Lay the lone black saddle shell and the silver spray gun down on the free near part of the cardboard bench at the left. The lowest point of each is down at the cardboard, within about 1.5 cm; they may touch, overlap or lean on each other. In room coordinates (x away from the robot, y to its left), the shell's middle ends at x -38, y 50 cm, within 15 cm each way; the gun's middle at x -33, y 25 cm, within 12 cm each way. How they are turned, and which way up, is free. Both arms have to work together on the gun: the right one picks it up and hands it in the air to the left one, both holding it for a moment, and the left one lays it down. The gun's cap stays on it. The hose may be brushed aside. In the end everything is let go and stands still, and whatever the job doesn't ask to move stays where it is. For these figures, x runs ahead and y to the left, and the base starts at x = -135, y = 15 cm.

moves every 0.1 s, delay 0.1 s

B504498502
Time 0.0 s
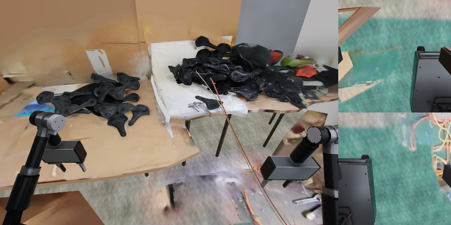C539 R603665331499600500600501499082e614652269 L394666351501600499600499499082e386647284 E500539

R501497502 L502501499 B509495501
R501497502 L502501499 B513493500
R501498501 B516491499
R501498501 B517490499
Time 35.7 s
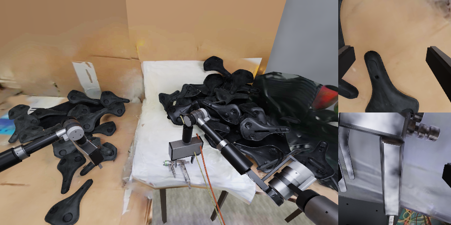C539 R516689373500600499596501527082e576625308 L407683370504600506579501439060e345615300 E500539

hold
hold
hold
hold
R501506500500500500474
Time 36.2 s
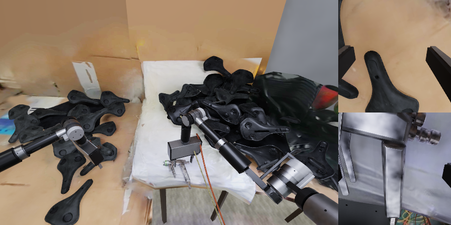C539 R516689373500600499596500527082e575624308 L407683370504600506579501439060e345615300 E500539

R501512500501500500474
R501513499501501500492
R502512499
R501511500
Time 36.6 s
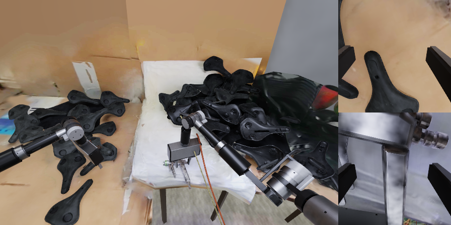C539 R516694374499600500597501526057e575625307 L407683370504600506579501439060e345615300 E500539

R501511500
R500509499
R500509499
R500507500e495504495
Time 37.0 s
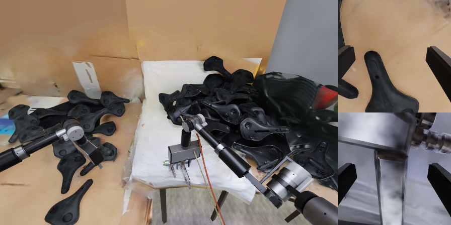C539 R517698374500600500597500526057e575626306 L407683370504600506579501439060e345615300 E500539

R501506500e494503495
R499506499
R500504499
R500501500500500500460
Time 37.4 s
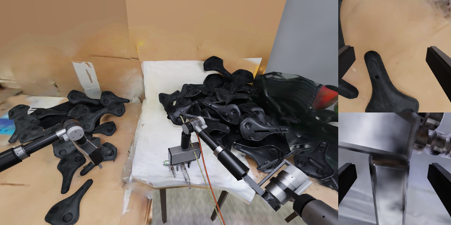C539 R517700374500600500597500525045e574627305 L407683370504600506579501439060e345615300 E500539

R500500500500500500460
R500500500500500500468
R500500500500500500475
R500500500500500500475
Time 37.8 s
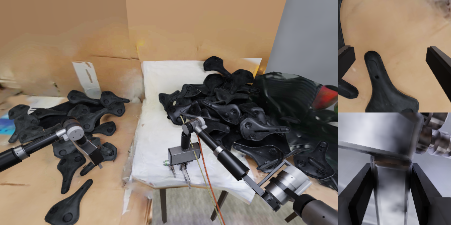C539 R517700374500600500597500525025e574628305 L407683370504600506579501439060e345615300 E500539

R500500500500500500475
R498496496
R495493491
R495492490
R494491491
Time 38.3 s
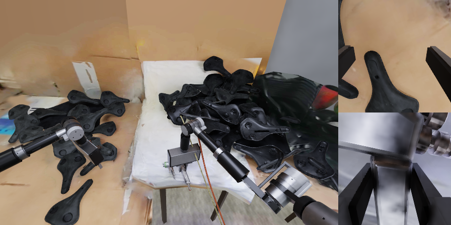C539 R515698370500600500597500526025e574629304 L407683370504600506579501439060e345615300 E500539

R497495495
R499499499
hold
hold
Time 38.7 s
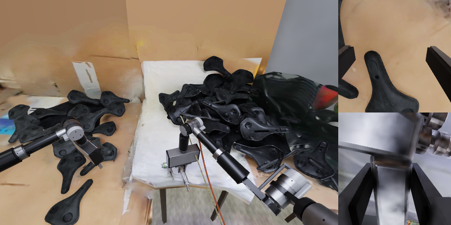C539 R514698369500600500597500526025e573630303 L407683370504600506579501439060e345615300 E500539

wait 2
R492486484499507499490
R484473468498515498490
R480471464499516498490
R481472464500516498490
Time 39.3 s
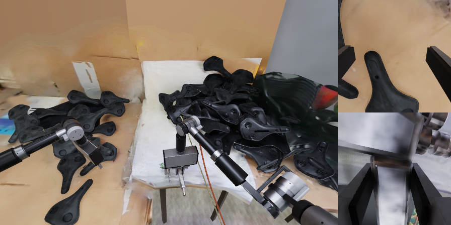C539 R510689358503600498600497507025e571631301 L407683370504600506579501439060e345615300 E500539

R483471463500516497490
R483471462501516497490
R483472462501516498490
R483471460500515498490
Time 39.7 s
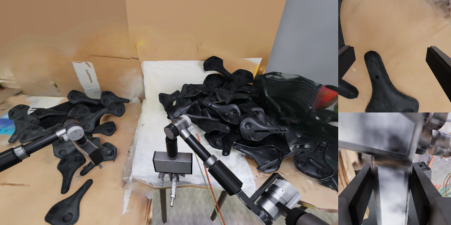C539 R503676342507600497598492481025e564633296 L407683370504600506579501439060e345615300 E500539

R485472461501515497490
R485472460501516497490e484497493
R486472459501516498490e485496494
R488472461502516497490
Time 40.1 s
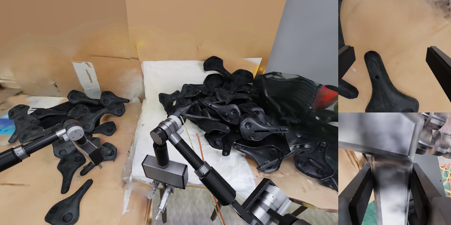C539 R497663325511599496590488457025e556633291 L407683370504600506579501439060e345615300 E500539

R492485478501508498490
R496497495
hold
hold
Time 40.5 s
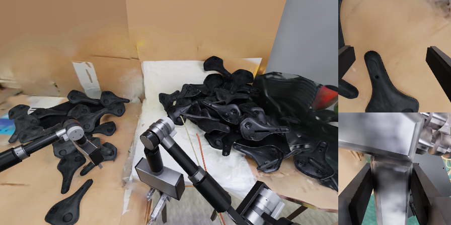C539 R495660319513599496586487451025e552633289 L407683370504600506579501439060e345615300 E500539

hold
R499501499500502501490e501502497
R497505496500507504490e503508491
R495510492501513508490e505516482
R494513490501520511490e507523472
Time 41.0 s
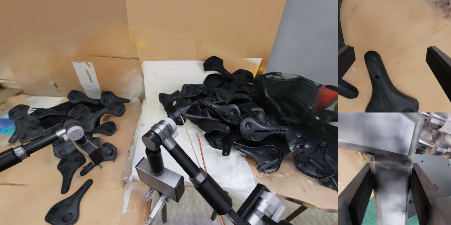C539 R493662317504600496578495438025e554637282 L407683370504600506579501439060e345615300 E500539

R496516488499526513490e507526464
R499517488499530514490e509528457
R504517488498534513490e510527451
R510517488497538513490e510525447
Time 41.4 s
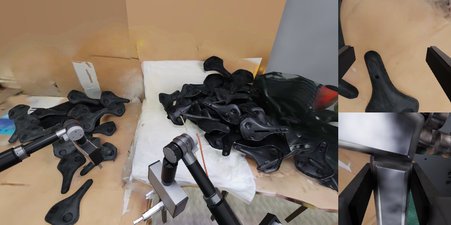C539 R493668314482598500538507408025e557648265 L407683370504600506579501439060e345615300 E500539

R516516489496539512490e511522444
R522515491496538510490e510517445
R526514492496536509490e510513446
R528513492496532507490e509509452
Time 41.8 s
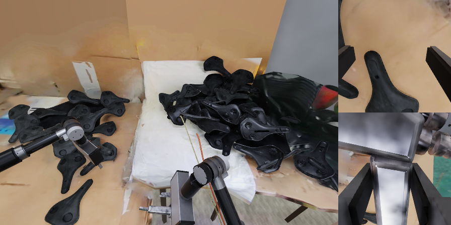C539 R501674311471595508487504401025e561654246 L407683370504600506579501439060e345615300 E500539

R527510492496527505490e507505460
R522507494497520503490e505502469
R513504496499511501490e503501482
R504501498500504501490e502500493
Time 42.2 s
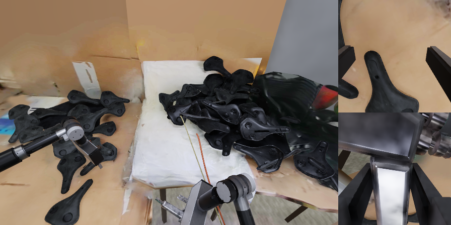C539 R510677309469594514457499410025e563656232 L407683370504600506579501439060e345615300 E500539

hold
hold
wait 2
L508500497500503499500e504503501
L532502488498512498500e515511503
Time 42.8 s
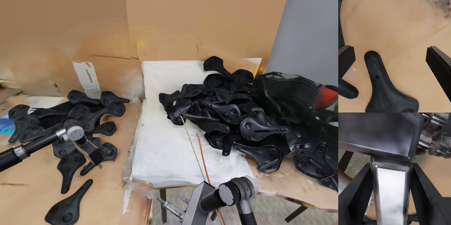C539 R510677309469594514457499410025e563656231 L409683369504600505576500435060e349618300 E500539

L561502475497522496500e530520507
L587497463497531493500e544527507
L601491452498538491500e554531506
L608483444499542489500e563531504
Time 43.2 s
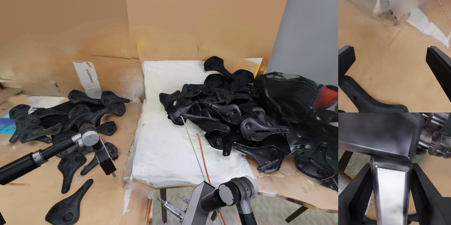C539 R510677309469594514457499410025e563656231 L441682355513599498543493410060e363626302 E500539

L605474440501543488500e568529501
L597466440503542488500e569524497
L584462443504538488500e565518495
L567463452504531488500e555513493
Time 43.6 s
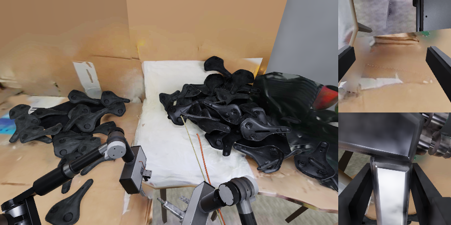C539 R510677309469594514457499410025e563656231 L481669329525596489480494402060e389636301 E500539

L548470463503523490500e542508493
L527481478502513494500e525504496
L511492492501505498500e510501499
L503498499
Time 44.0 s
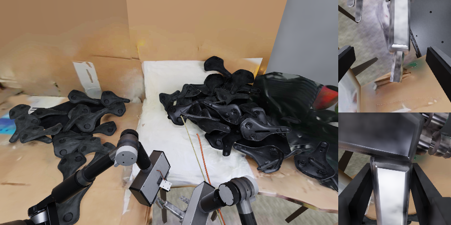C539 R510677309469594514457499410025e563656231 L494660319532594486458501409060e402639299 E500539

hold
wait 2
R497493503
R494487506
R492484508e504500529
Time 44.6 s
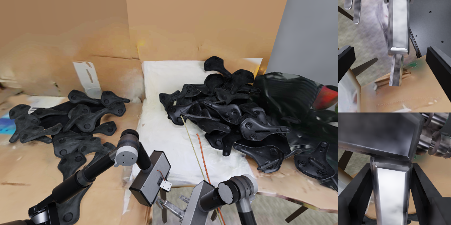C539 R508673310469594514457499410025e563656236 L494660318532594486458500409060e403639299 E500539

R492484508e508501533
R495485509501499499490
R495485508
R495487505e502497522
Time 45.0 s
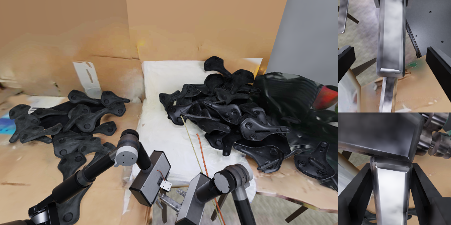C539 R507668313469594514457499410025e563656244 L494661318532594486458500409060e403639299 E500539

R496490503e506499520
R499496502
hold
hold
